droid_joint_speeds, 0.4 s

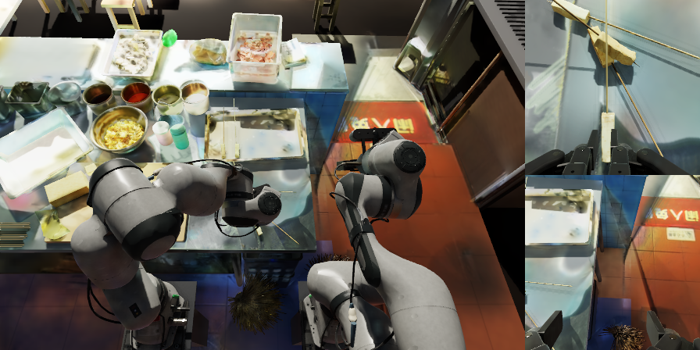R joints -1 -64 -9 -164 -7 128 -7, 350 -356 397, 48 0 -88, 4 -100 3, 89. L joints -53 9 1 -147 38 155 -109, 296 -43 83, 26 9 -96, 35 -93 0, 17. Camera -184 -33 1255, 50 -2 -86, 0 -100 3

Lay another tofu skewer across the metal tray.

[0.00, 0.00, 0.00, 0.00, 0.00, 0.00, 0.00, 0.01, 0.07, 0.16, 0.12, 0.09, 0.09, 0.12, 0.08, 0.81]
